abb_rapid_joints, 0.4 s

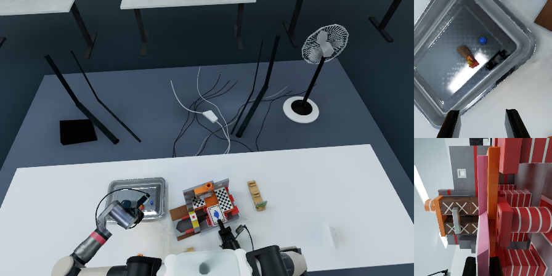R joints -27 -39 82 -93 94 72 126, 274 -89 105, 95 33 0, 0 0 -100, 10. L joints -16 76 -7 -123 54 71 93, 346 344 169, 35 0 -94, -66 -71 -25, 46. Camera -96 -14 1426, 57 -3 -82, -8 -100 -2
T_ROB_R: MoveAbsJ [-26.8,-39.1,81.8,-93.3,94.0,71.9,125.9], vmax, fine, tool0;
T_ROB_R: g_MoveTo 10.0;
T_ROB_L: MoveAbsJ [-15.7,75.5,-6.8,-123.3,54.2,71.1,92.8], vmax, fine, tool0;
T_ROB_L: g_MoveTo 45.6;

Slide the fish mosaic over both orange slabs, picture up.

T_ROB_R: MoveAbsJ [-27.4,-38.9,81.3,-93.0,93.4,71.4,125.9], vmax, fine, tool0;
T_ROB_R: g_MoveTo 0.0;
T_ROB_L: g_MoveTo 46.1;
